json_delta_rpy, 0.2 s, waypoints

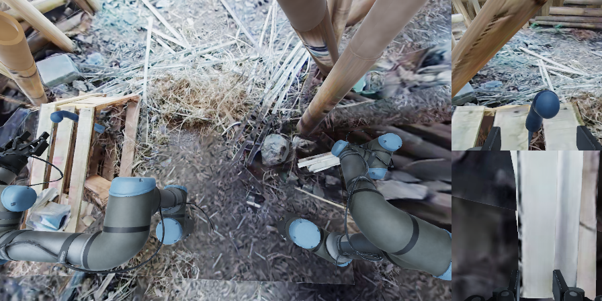R 383 -661 56, 1 -4 -100, 97 26 0, 34. L 389 783 461, 92 -4 -39, -4 -100 0, 74. Camera 144 13 1141, 25 4 -97, 1 -100 -4

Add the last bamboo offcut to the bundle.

{"right": {"position": {"x": 0.4, "y": -0.2, "z": -6.0}, "rotation": {"roll": 0.0, "pitch": 0.1, "yaw": 0.0}, "grip": 0.57}, "left": {"rotation": {"roll": -0.1, "pitch": 0.0, "yaw": 0.0}}}
